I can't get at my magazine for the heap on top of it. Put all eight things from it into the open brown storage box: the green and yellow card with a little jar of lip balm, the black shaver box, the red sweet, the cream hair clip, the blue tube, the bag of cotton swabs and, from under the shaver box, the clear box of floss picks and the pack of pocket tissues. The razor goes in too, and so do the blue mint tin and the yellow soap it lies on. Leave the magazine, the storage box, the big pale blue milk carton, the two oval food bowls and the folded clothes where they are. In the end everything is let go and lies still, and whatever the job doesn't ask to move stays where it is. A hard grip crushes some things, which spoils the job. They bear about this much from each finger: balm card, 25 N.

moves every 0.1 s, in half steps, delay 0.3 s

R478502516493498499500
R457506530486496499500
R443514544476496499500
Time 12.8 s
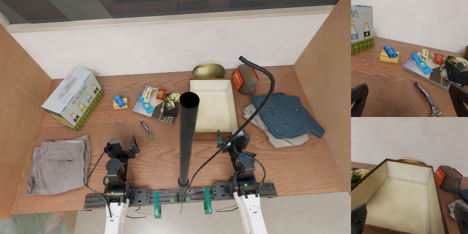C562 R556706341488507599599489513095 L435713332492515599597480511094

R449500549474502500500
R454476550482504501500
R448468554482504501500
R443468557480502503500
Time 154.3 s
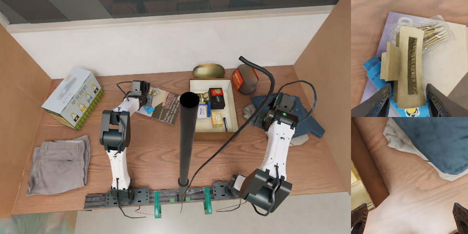C562 R596706343517592536590501456093 L452745405508582557599500486039

L501502498500500500495
L501502498500500500495
L501502498500500500506
L500486497
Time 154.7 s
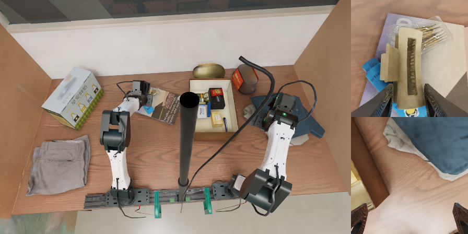C562 R596706343517592536590501456093 L452745405509582557599500485035

L498470499
L501436486
L503402477506498499500
L527370465518498496500
L549348460529496495500
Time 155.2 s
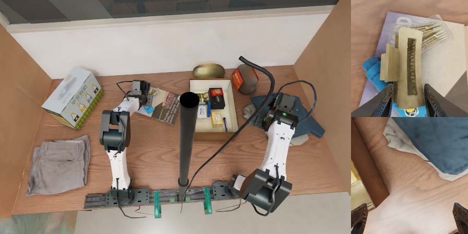C562 R596706343517592536590501456093 L452745404509583555599500485035

L566378450525494494500
L573416455519492495500
L563448458514488495500
L536470467508486496500
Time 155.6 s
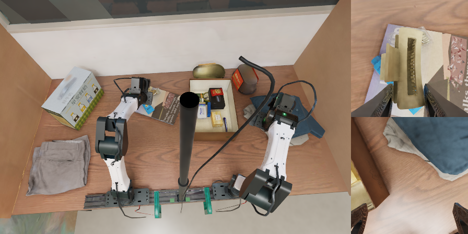C562 R596706343517592536590501456093 L457728399511579561599499483035

L538466471509484495500
L548458471512484494500
L561454467513486493500
L546460473512488494500
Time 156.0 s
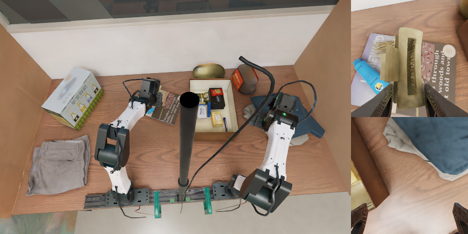C562 R596706343517592536590501456093 L469722394513575565598498483035

L540462475511486493500
L545464474508484493500
L556460470509484492500
L546460477508486493500
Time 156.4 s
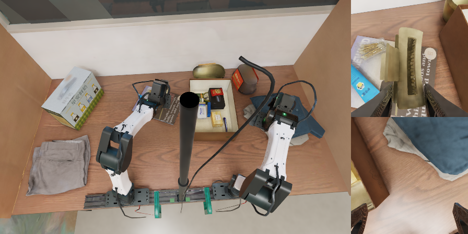C562 R596706343517592536590501456093 L481718390515572568598496483035

L543454480508486493500
L549444485509484492500
L561440487510484490500
L549452490509486492500
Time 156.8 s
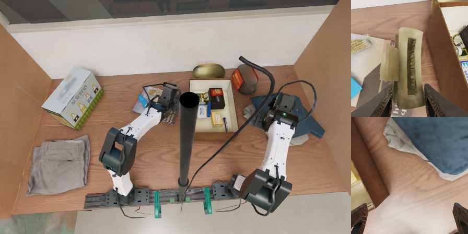C562 R596706343517592536590501456093 L491718385515572568599494484035

L547464488505484494500
L551474486500484497500
L561472487500484497500
L550472491504486495500
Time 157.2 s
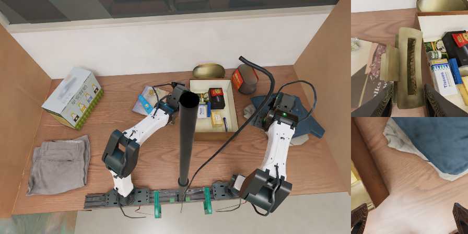C562 R596706343517592536590501456093 L502711382517569570598490486035

L549472492502486497500
L553474490498484499500
L567474489498484499500
L553476490502486497500
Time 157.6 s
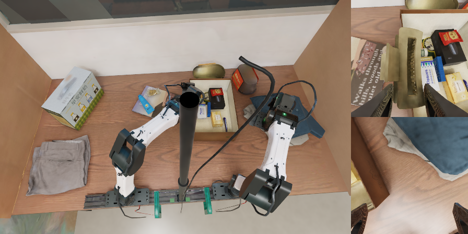C562 R596706343517592536590501456093 L512709379516571569599489487035

L551492496501486498500
L552506502499486502500
L563518503498486503500
L543514500500488503500
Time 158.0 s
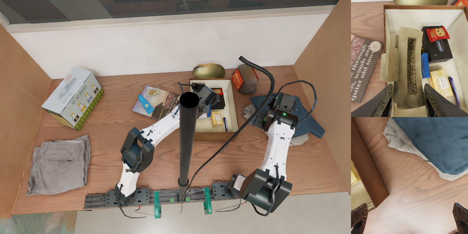C562 R596706343517592536590501456093 L524707376515574566599490490035

L531526509502488501500
L517538521500486503500
L518556526498486506500
L507550521498488509500
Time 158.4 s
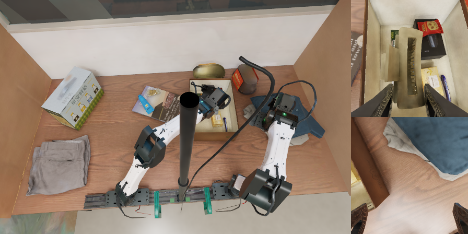C562 R596706343517592536590501456093 L534712375512577563599491492035

L497552523498490509500
L491544528499490507500
L492544529499490507500
L486536527499490507500
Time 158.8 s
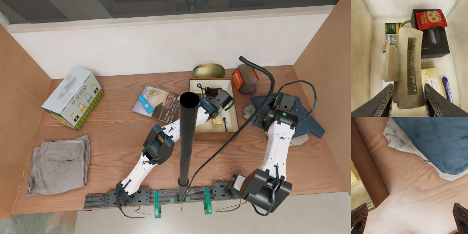C562 R596706343517592536590501456093 L538723378508580560600494494035

L482532527501490506500
L483524525503492502500
L486518525506492499500
L486518522504494501500
